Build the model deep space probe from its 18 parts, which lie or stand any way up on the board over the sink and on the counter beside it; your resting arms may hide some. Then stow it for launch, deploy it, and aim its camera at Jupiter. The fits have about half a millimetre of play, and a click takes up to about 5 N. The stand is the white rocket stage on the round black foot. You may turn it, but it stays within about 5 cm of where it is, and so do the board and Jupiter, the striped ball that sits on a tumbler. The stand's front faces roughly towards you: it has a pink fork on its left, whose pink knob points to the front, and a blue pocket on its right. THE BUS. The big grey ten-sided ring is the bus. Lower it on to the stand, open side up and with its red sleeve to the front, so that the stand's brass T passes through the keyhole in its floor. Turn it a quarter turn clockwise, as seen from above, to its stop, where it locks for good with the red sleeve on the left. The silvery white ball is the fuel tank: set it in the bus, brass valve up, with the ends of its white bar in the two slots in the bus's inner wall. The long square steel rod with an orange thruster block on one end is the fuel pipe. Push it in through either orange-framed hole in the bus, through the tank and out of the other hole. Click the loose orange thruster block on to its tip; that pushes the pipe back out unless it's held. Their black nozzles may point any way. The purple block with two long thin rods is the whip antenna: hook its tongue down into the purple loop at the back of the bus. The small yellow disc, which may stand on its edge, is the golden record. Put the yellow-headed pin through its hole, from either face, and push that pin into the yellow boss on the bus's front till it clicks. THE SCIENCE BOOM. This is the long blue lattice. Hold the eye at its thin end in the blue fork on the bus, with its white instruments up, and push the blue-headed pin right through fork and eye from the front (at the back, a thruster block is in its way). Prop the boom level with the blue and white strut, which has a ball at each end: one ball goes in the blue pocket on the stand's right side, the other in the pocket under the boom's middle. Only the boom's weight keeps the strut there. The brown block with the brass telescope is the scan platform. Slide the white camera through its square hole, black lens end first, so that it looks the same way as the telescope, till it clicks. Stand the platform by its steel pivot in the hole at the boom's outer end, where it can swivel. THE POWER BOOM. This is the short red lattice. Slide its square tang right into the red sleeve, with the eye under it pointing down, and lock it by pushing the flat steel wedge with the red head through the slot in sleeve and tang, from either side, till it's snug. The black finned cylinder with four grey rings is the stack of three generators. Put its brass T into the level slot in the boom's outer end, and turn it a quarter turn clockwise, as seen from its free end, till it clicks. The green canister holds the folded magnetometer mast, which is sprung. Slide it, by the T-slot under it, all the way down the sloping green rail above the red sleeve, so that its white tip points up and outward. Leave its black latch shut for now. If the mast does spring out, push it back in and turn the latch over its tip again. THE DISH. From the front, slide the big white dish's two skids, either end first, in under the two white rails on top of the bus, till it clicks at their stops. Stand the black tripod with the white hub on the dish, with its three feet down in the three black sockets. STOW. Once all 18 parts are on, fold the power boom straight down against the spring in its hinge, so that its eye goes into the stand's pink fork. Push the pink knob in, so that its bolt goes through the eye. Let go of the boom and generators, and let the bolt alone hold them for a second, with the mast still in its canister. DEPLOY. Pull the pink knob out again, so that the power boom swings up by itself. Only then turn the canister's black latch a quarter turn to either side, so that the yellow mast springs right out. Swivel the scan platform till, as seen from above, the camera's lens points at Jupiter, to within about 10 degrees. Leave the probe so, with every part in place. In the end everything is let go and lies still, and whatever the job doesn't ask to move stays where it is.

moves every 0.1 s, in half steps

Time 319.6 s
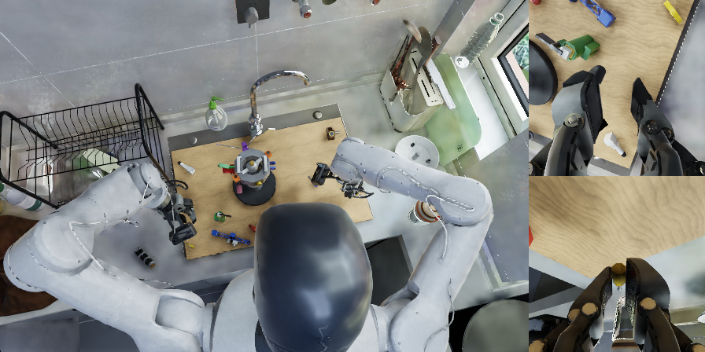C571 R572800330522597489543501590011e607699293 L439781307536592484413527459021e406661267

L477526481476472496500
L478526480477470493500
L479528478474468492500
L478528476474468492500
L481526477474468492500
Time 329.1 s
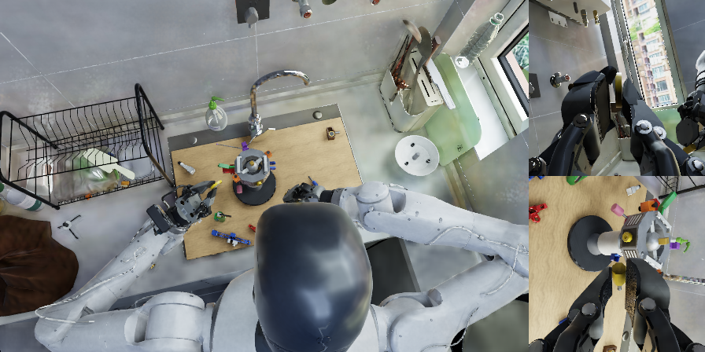C571 R509745313418553521469428562011e633699269 L469714312563429532561519423005e384731231

R435440482523466530490
R435440482522466529490
R434442480522464529490
R433440483525464529490
R432442481525464529490
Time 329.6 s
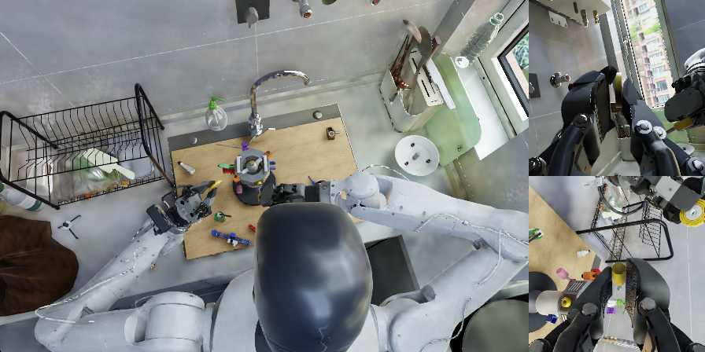C571 R492729308403526499475409533011e626701277 L469714312563429532561519423005e384731231

R437448482525466529490e454520552
R443456484527466528490e452524551
R455468488528468527490
R463476490530470526490
R471484495532470525490
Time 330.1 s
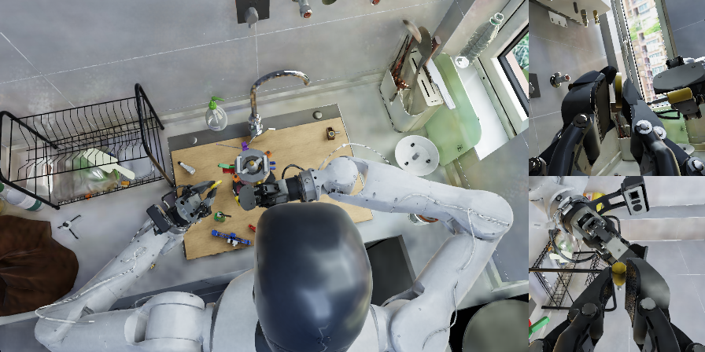C571 R480719303403506476492400505011e616705288 L469714312563429532561519423005e384731231

R474488495534472524490
R478492499526480519490
R483494499519484516490
R491496501510490508490
R495500503
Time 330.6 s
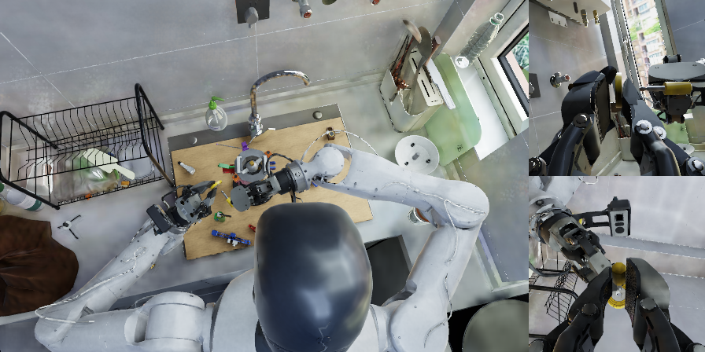C571 R476717302409499459509402484011e607708295 L469714312563429532561519423005e384731231

hold
hold
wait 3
R494498506
R487496510501502502490
R487496510
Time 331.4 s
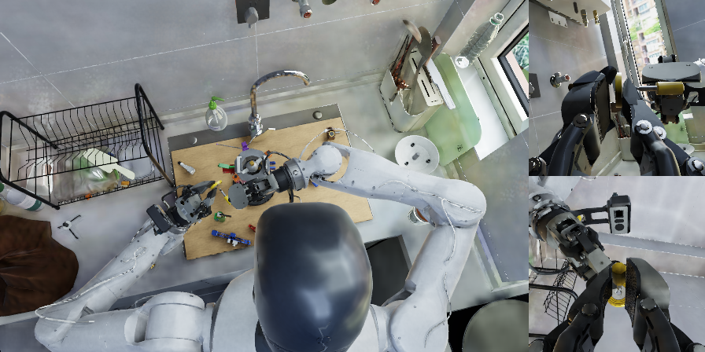C571 R474716303409498459509402484011e605708295 L469714312563429532561519423005e384731231

R489498509
R492498510
R494498506
R494498506
R494498506
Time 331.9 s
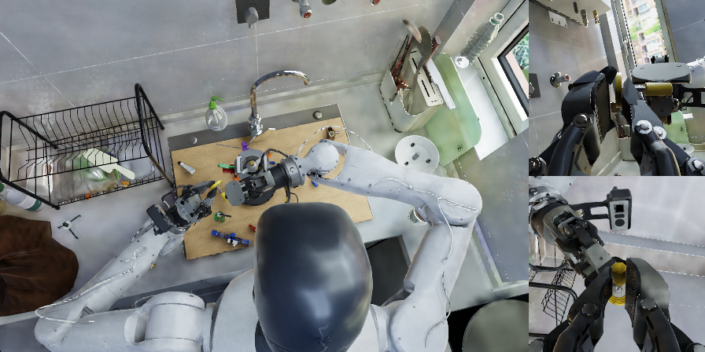C571 R473716305409498460509402483011e603708296 L469714312563429532561519423005e384731231

R495496508
R498496504
hold
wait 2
R496496505
R492496510
